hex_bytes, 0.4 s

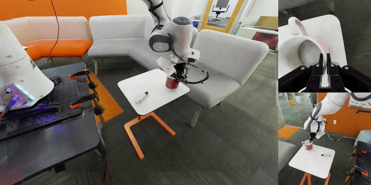R 234 410 559, 21 96 19, 36 11 -93, 9. Camera 503, -1 67 74, 100 1 0

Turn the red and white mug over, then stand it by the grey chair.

7F87FD80A800800800FE9
